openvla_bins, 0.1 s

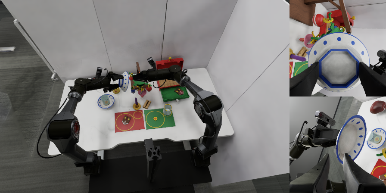R -51 -102 851, -96 10 25, 26 16 95, 24. L -147 -88 896, 78 -15 61, 39 -65 -66, 63. Camera 975, -1 -55 -84

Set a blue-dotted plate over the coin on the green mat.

123 128 128 128 130 128 58 128 128 128 128 128 128 58
